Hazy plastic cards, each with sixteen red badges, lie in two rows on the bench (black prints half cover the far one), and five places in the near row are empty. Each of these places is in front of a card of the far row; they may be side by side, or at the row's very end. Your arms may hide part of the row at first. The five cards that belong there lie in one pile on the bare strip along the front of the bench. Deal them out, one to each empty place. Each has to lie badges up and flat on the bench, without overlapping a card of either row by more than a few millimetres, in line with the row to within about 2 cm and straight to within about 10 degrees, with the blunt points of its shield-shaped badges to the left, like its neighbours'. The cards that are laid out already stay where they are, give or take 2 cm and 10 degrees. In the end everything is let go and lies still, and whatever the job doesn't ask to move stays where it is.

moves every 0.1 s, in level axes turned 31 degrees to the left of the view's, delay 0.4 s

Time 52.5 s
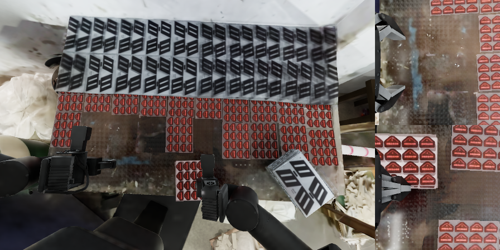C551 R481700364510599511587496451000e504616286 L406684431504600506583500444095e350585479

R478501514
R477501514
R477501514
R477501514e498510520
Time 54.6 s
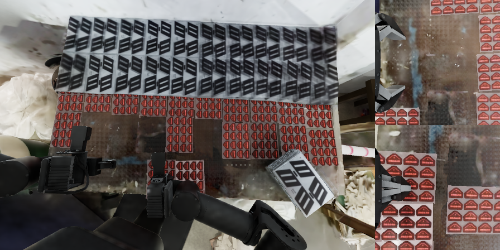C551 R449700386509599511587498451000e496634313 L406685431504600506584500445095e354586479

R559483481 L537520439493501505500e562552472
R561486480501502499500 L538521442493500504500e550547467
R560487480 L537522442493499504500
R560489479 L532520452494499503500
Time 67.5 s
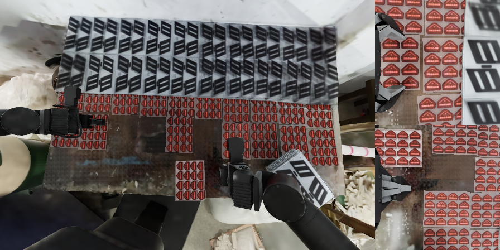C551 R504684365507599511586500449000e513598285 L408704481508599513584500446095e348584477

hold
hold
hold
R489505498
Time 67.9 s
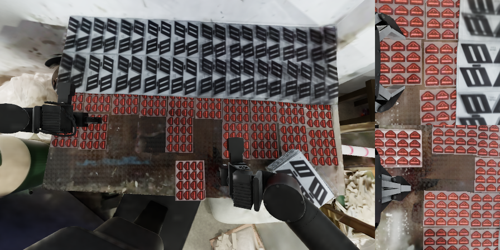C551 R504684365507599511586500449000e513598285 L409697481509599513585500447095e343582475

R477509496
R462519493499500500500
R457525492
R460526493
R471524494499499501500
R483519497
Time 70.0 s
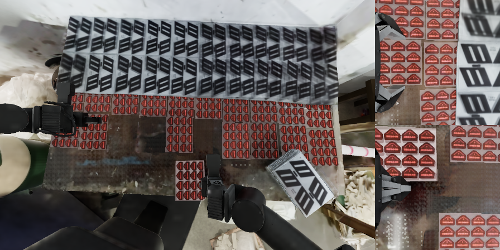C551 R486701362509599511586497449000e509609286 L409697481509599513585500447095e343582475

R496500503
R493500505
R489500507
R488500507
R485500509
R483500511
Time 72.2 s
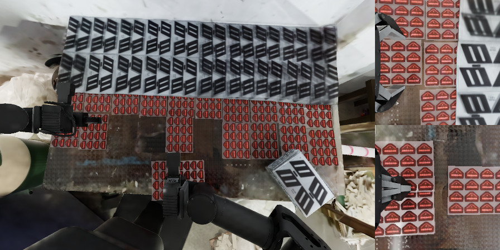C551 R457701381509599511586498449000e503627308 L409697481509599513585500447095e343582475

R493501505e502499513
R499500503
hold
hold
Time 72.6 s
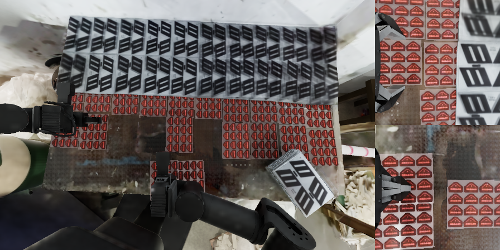C551 R450701385509599511586498449000e500631314 L409697481509599513585500447095e343582475

hold
R509490497 L505500487499500501500
R517480494 L510500473497500501500
R537476487 L516502452494501502500
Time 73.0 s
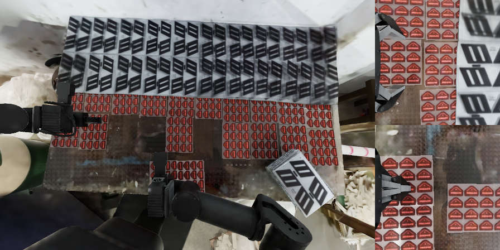C551 R449701386509599511586498449000e501630316 L409697481509599513585500447095e344582475

R550477482 L518503441493500503500
R560481479501499499500e532453467 L521504434493501503500
R561483479e527450466 L520504434493501503500
R564485477 L519504433492501503500
R562487477500500499500 L519504434492501503500
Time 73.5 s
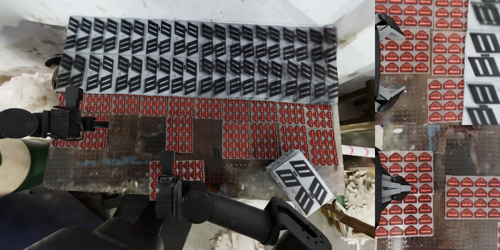C551 R457694382508599510586499449000e506624311 L414697469507599510585499448095e348584477

R562488477501499499500 L519504434492501502500e540533501
R564489477 L521504434492501502500e540538495
R555491480 L519505432492500503500
R545493485500501499500 L520505432492501502500
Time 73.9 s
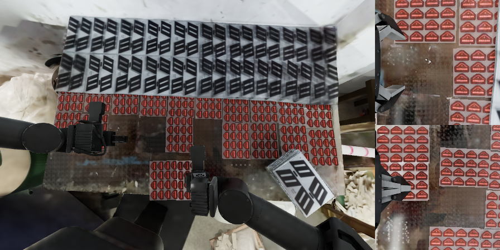C551 R480689373506599511587500451000e515607297 L422698445503600501586498449095e363591482

R529496490 L521505432492501502500
R521497493 L521506435492500502500
R510498496 L521506436493500502500e535539470
R506499498 L519507438493500502500e530538466
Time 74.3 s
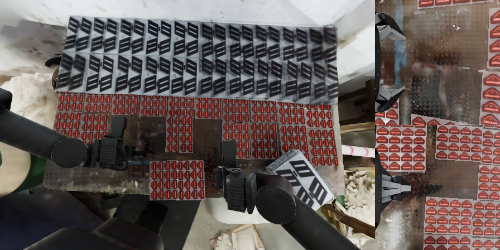C551 R500685365506599512588500452000e515595287 L431699420500600492587496450095e380605480

R502499499 L516507447493500502500
L512507459495500502500
L510506472
L506505479498500501500
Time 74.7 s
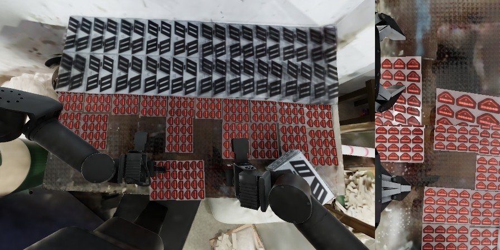C551 R507684363506599512588500452000e515593285 L439702396498598482587493451095e396618472

L504505486
L503505490
L502504493499500500500
L501505496
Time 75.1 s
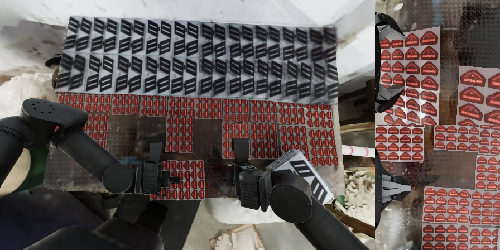C551 R507684363507599512588500452000e515593284 L444704382496597477587492451095e403627462

L500504499
L499503499
L499503500
L499503500
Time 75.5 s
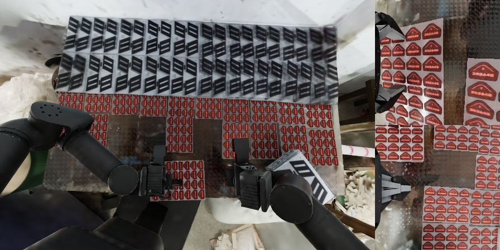C551 R507684362507599512588500452000e515593284 L445705378495597476587492451096e405628460

L499503500
L499503500
L499503500
L499503500
L499503501
L498503502
L490503509
L483504515
L473505522
L468504527
L464505530504499500500
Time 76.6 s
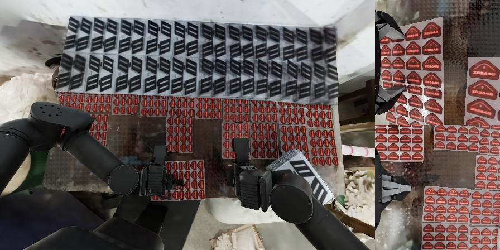C551 R507684362507599512588500452000e515593284 L445705378496597475587491451097e404628460

L464505531507499498500e464492513
L462505528505499500500e462490513
L460505526502499503500
L461504527
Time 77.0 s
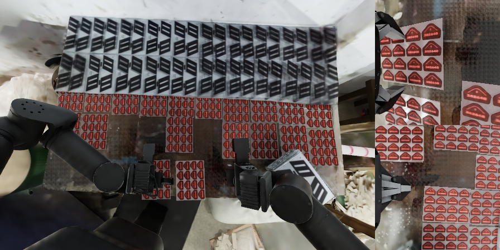C551 R507684362507599512588500452000e515592284 L437705386498597475587489451097e395625466

L463504529
L464504530504499500500
L464504531507499498500
L467504524505499500500
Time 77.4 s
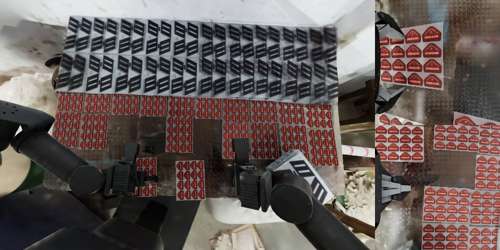C551 R507684362507599512588500452000e515592284 L425705396500598480587490451096e382619472

L471504518502499502500e471484501
L481503512e479489500
L487502509
L494498504
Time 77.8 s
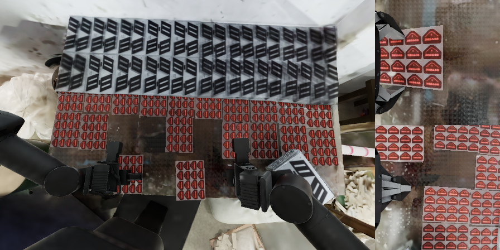C551 R507684362507599512588500452000e515592284 L413706407504599485586489451097e369611476

L497495501
L505497511507500499500
L511500524514500498500
L512502526515500498500
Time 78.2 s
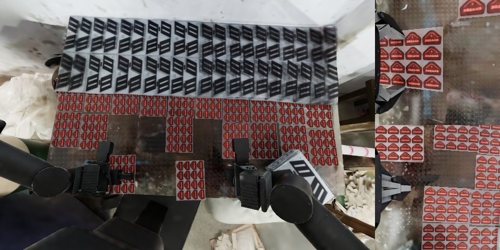C551 R507684362507599512588500452000e515592284 L407706411503599486587491451096e362607476

L511503525515500498500
L505505514509500499500
L500507502
L498506499
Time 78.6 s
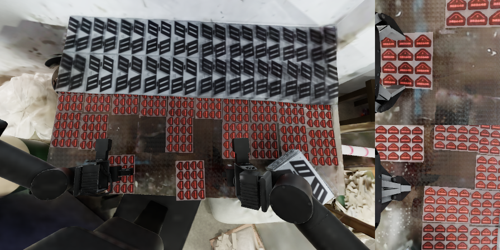C551 R507684362507599512588500452000e515592284 L410705418504600499587496451095e363608476

L499505499
L499503499
L499502499
L498502499
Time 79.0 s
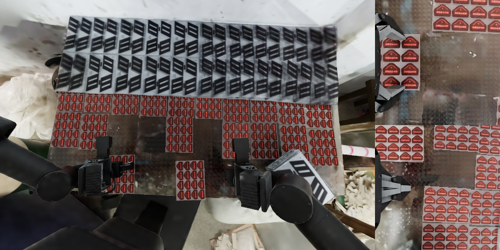C551 R507684362507599512588500452000e515592284 L412706423506599510587500451095e366610475

L498502499
L498502499
L499502499
L498502499
L498501499
L502502507500501500500
L505502514501503500500
L507501520
L509501521501502500500
L510501521
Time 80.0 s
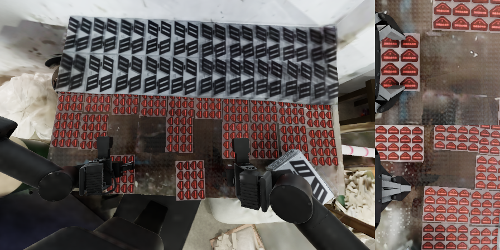C551 R507684362507599512588500452000e515592284 L412707423506599510587499450096e366610475

L512501521
L512501521
L511501520
L511501521
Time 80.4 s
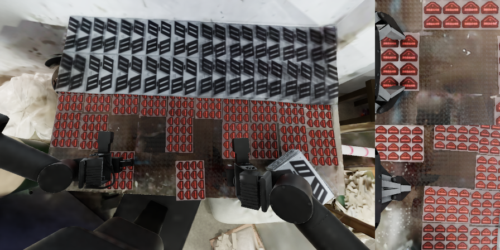C551 R507684362507599512588500452000e515592284 L414707428506599509585500447096e365607477

L511501520
L511501521
L510501520
L510501520
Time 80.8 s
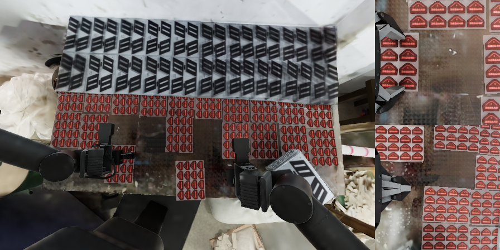C551 R507684362507599512588500452000e515592284 L418707434506599509584500447096e365604479

L510501520
L511501520
L511501521e498498500
L510501520e498499500
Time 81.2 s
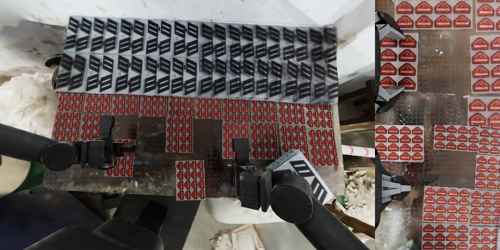C551 R507684362507599512588500452000e515592284 L422707440506599509584500446097e366602480

L508501518
L508501516
L510501519
L510501519
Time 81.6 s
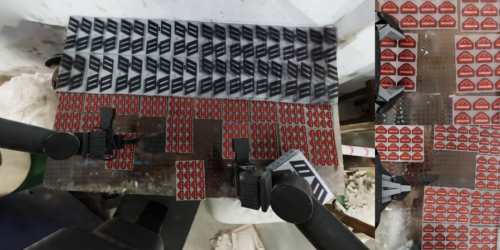C551 R507684362507599512588500452000e515592284 L426707447506599510584500446096e366600480

L510501518
L510501518
L510501519
L509501518
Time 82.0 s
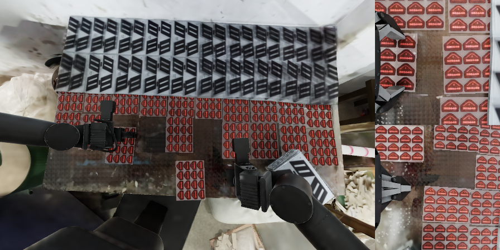C551 R507684362507599512588500452000e515592284 L429707452506599509585500447097e367599481

L509501517
L507501512
L505502508
L503499504
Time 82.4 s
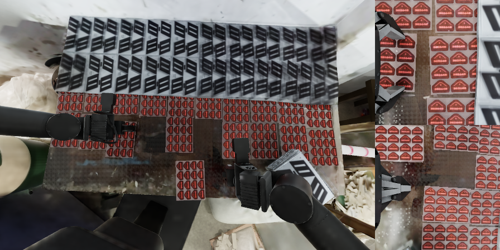C551 R507684362507599512588500452000e515592284 L433707458506599509585500447097e368598482

L503495503
L502489503
L502484502
L502478501
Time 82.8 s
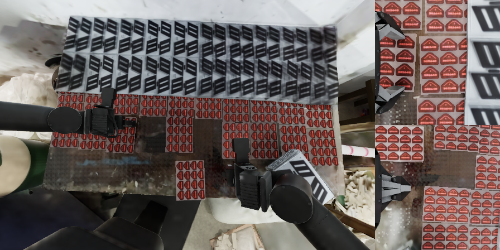C551 R507684362507599512588500452000e515592284 L435707462506599510585500447097e369598482

L502474501
L503482502
L503493502
hold
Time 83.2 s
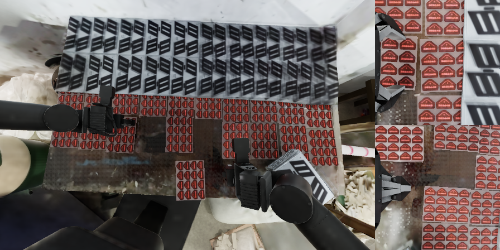C551 R507684362507599512588500452000e515592284 L435703463506599510585500447095e368596482

hold
hold
R488505500 L492488498501500499500
R475509500 L484477496502500499500
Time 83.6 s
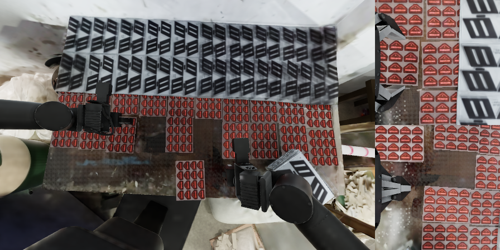C551 R507684362507599512588500452000e515593284 L436698463506599510585500447095e365593482

R458519498499499500500 L465473491504500497500
R449525498499499499500 L451474487506501496500
R453527497 L437481481506501497500
R463526497 L435485480506500497500
R479521498 L432488478505500497500
R486518498 L430490478505500497500
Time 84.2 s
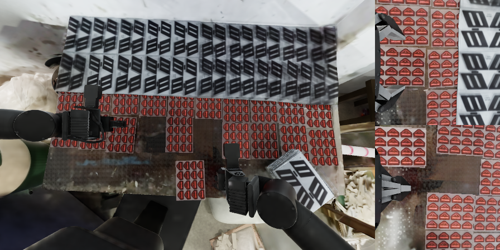C551 R499689363510599512587497451000e514596285 L428688461511598516584499446095e354587479

R494513499 L438494480504499499500
R495510499 L447496482503498500500e487470483
R497508500 L464498487e496480493
R497506500 L471501488500500502500
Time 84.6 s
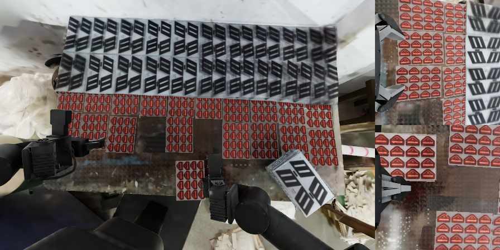C551 R487697362509599512588497452000e512603288 L405681455520594526582499443095e334575469

R498504500 L486500494
R498502500 L492502497
R498501500 L497501499
R498501500 L498501499
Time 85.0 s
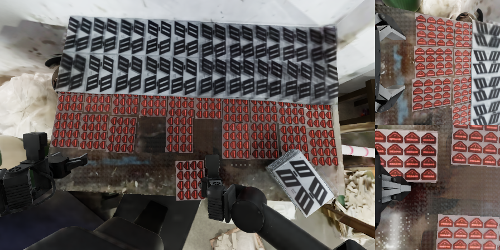C551 R486701362509599512588497452000e512605288 L389679450522592531583499444095e328565461

R498501500 L498501499
L498501499
hold
hold
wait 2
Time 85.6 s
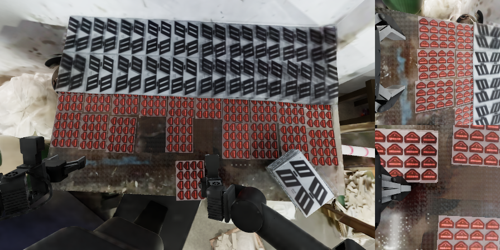C551 R485701362509599511588498452000e512606289 L386679449521593531583500444095e327563461

R497500504
R495500507
R492500508
R490500507
R486500509
R483500510
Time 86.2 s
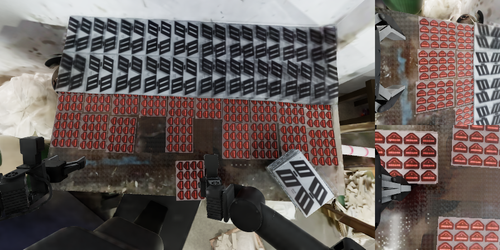C551 R484701363509599512588498452000e512606289 L386679449521593531583500444095e327563461

R480500511
R480501511
R479501512
R480501512
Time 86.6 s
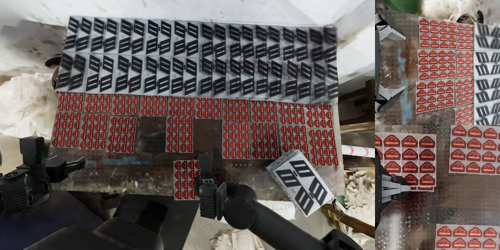C551 R481701366509599512587497452000e512610293 L386679449521593531583500444095e327563461

R480501511
R481501511
R481501511
R481501511
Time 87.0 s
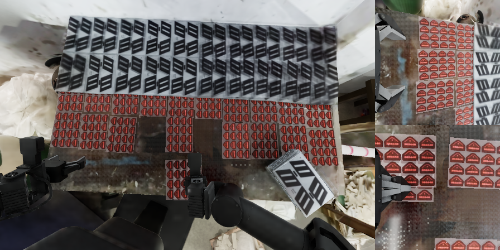C551 R473701371509599512588498452000e511614299 L386679449521593531583500444095e327563461

R480501511
R480501511
R480501511
R481500511e496508522
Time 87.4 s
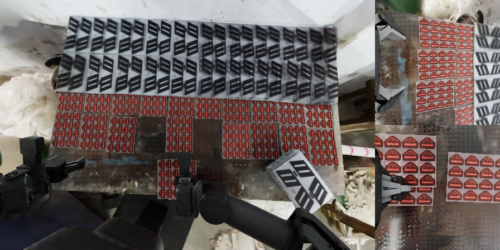C551 R466701376509599512588498452000e509619305 L386679449521593531583500444095e327563461

R481500511e497506523
R483500511
R486500510
R487501508
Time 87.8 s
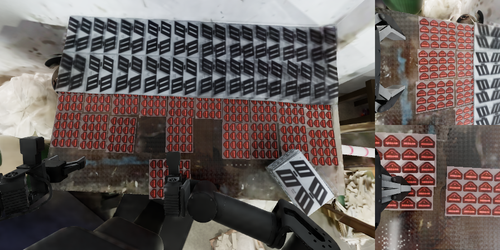C551 R458701381509599512588498452000e506624311 L386679449521593531583500444095e327563461

R493501504
R498501500e501499507
R501500499e503497505
hold
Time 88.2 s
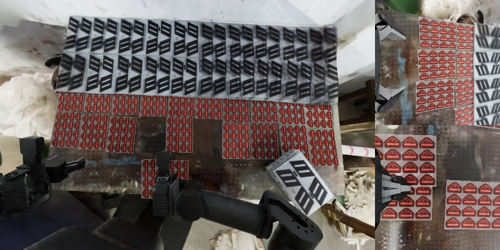C551 R452701386509599512588498452000e505627318 L386679449521593531583500444095e327563461

hold
hold
hold
R501494500500500500540 L506504490497499502500
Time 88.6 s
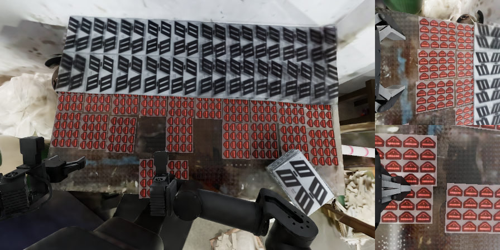C551 R450702386509599511588498452000e504627320 L386679449521593531583500444095e327563461

R501489499500500500540 L512509479494499504500
R505488498503501501540 L523514464491500506500
R510490496506502503540 L528518455489500508500
R511501495506503503540e511487483 L534520449487500507500
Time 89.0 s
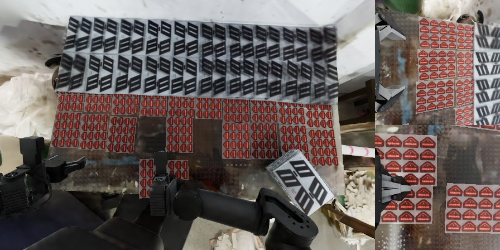C551 R450701386509599511588498452004e505626320 L385680449520593531583501444095e328565462

R510510495505502502540e507490488 L534521449487500507500
R506514495503501501528 L533522450488501507500
R505513496501501500515 L535522451488501507500
R503511497500501500505 L532522454489500507500
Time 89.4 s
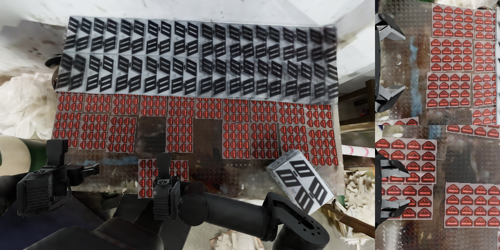C551 R452698385506598517587503451059e507624316 L392686434508598519584504446095e338582470

R502510497 L530522458490500506500e544544490
R502509498 L522519466492500505500e531532488
R501508498 L517516475494499503500
R500506499 L511512483496499502500
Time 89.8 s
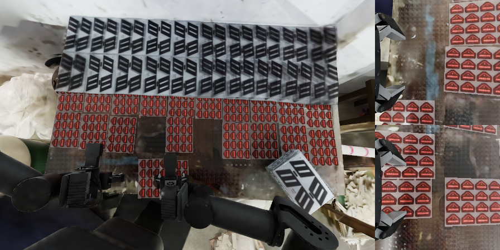C551 R454702385504598521586507450093e508623313 L403695415495600501585505447095e360605476

R499505499 L509510489497500501500
R500504500 L506508493
R500504500 L505506496499500501500
R500503500 L503505497
